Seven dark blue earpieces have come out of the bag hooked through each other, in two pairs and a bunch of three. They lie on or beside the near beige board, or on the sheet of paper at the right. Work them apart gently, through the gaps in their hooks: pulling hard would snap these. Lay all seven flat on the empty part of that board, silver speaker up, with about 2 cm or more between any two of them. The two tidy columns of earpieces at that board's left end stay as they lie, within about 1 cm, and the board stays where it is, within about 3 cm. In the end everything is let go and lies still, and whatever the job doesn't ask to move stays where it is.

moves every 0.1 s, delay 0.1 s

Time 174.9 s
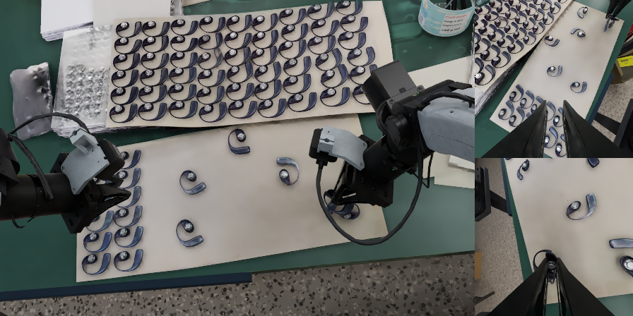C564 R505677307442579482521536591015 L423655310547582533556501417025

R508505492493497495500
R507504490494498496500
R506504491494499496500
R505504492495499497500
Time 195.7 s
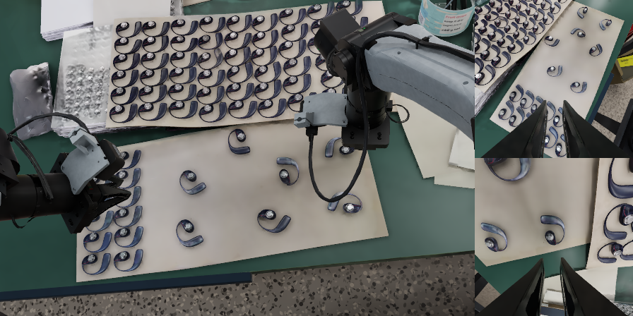C564 R519675331500600501512499599026 L423655310547582533556501417025

R512496501501491501500
R507498499501493501500
R506501497500494501500
R505502498500495501500
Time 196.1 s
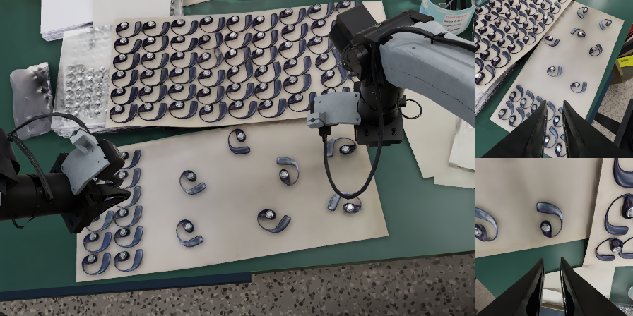C564 R523676332500600501505499600026 L423655310547582533556501417025

R506502498500496501500
R506504498500496500500
R505503497
R504501497
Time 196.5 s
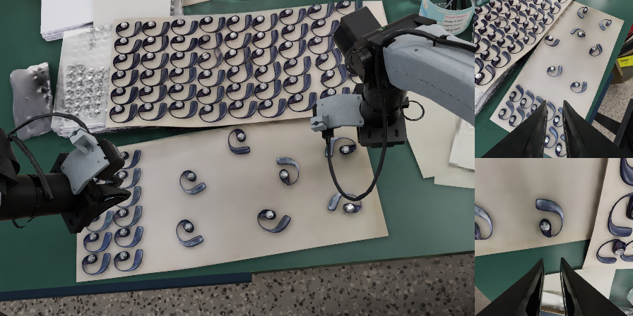C564 R524678332499600502503498600026 L423655310547582533556501417025

R504499497
R504499496
R504499496
R503498496
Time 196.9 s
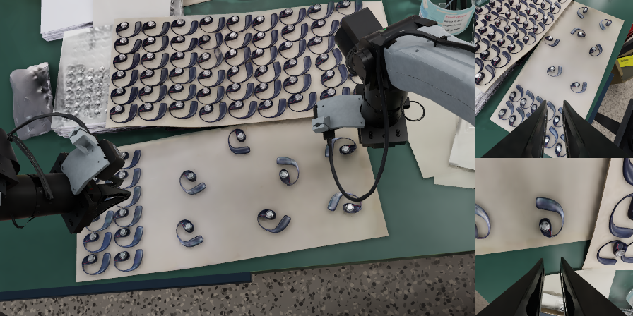C564 R524678332499600502501498600026 L423655310547582533556501417025

R502498497
R501497497
R501497498
R501497499
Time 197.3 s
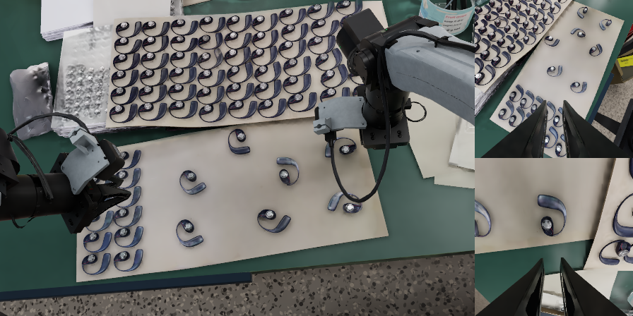C564 R524679332500600501501499600026 L423655310547582533556501417025

R500497499
hold
hold
hold
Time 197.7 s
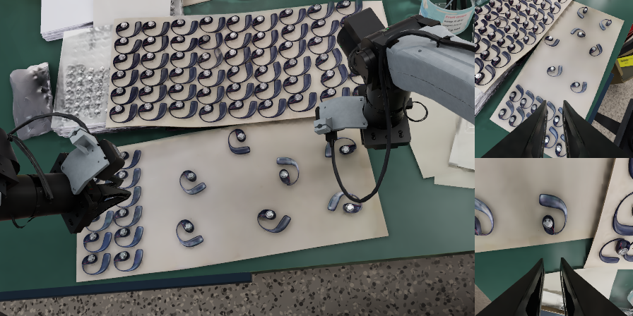C564 R525678331500600501501499600026 L423655310547582533556501417025

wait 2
R500502498
R501504495
R501505493499500500500
R500505495
R499504497
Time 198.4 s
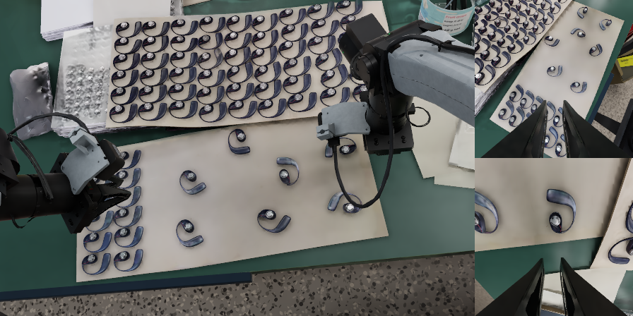C564 R526679329501600499501501600026 L423655310547582533556501417025

R500504497501500500500
R499503499
R498503500
R497505499
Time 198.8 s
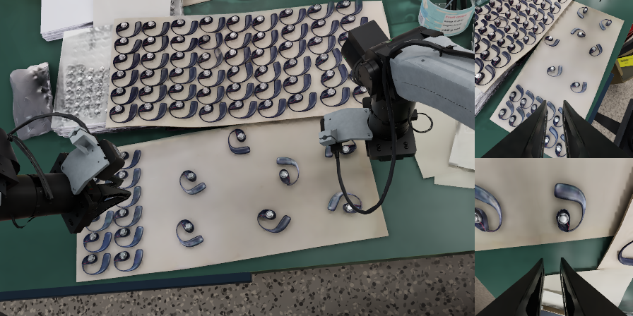C564 R527680327501600498501502600026 L423655310547582533556501417025

R497506498
R496506498
R496506498
R496507501
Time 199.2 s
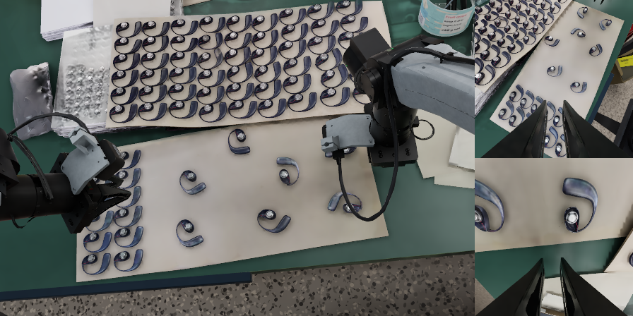C564 R527682324501600497500502600026 L423655310547582533556501417025

R495508503
R495506505
R495506505
R496508504
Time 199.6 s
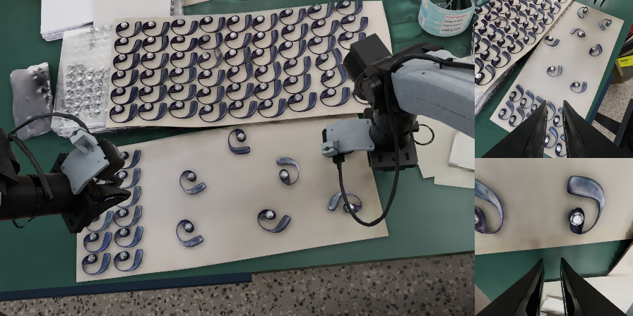C564 R527683324501600499500501600026 L423655310547582533556501417025

R496509503
R497511502
R496512502
R496513502
